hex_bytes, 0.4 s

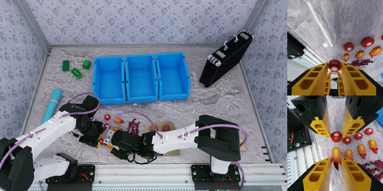R -127 870 266, -63 74 24, 34 -1 94, 21. L -191 866 292, 27 96 -11, 34 1 94, 29. Camera 934, 0 86 52, 100 0 0

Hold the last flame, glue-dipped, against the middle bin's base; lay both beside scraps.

8108198057EE80E7FEFFF7A07FA834807801816FF4
